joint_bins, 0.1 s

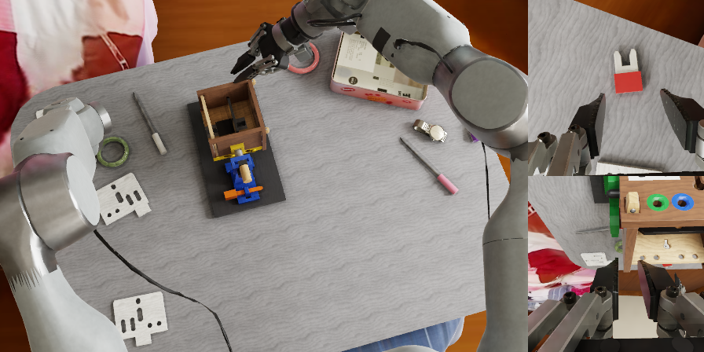R joints -149 -72 80 39 -101 -5 65, 662 -34 207, -1 72 -70, -100 0 1, 19. L joints 135 83 -33 -67 95 -35 -43, 503 366 87, -18 35 -92, 90 44 0, 46. Camera 106 63 1254, 31 -9 -95, -26 -97 0

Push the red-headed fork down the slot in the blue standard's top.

128 128 128 128 128 128 128 49 128 128 128 128 128 128 128 117
